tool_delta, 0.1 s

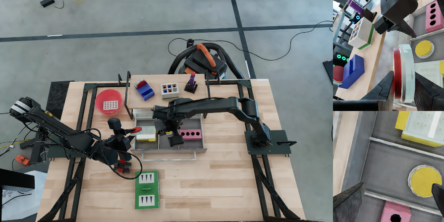R -10 917 319, -22 97 -10, -25 4 97, 73. L -166 822 291, 67 44 60, 21 67 -72, 16. Camera 1029, -2 90 43, 100 3 0

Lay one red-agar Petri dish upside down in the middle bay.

R507491472505511484502 L516520507503501520484
